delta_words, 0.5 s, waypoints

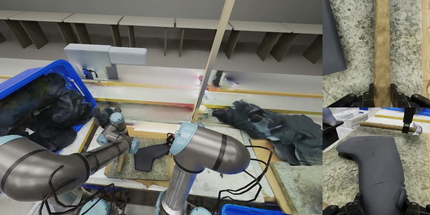R 53 945 457, -73 65 -20, -27 0 96, 66. L -237 929 490, 0 100 0, -100 0 7, 30. Camera 986, 2 73 68, 100 -2 0

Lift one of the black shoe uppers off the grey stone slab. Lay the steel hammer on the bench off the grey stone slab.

R close 40 L up 17 away 1 tipaway 0 close 30
